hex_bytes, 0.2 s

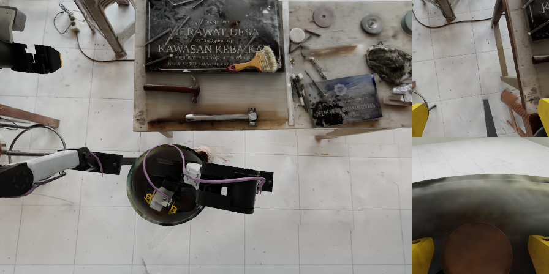R -141 769 -177, -43 34 -84, -90 -4 44, 79. L -420 500 267, 7 89 45, 99 -2 -12, 94. Camera 817, 4 99 11, 100 -4 0

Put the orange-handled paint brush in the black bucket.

7E57FB80C8087F8816287800800800800800800001
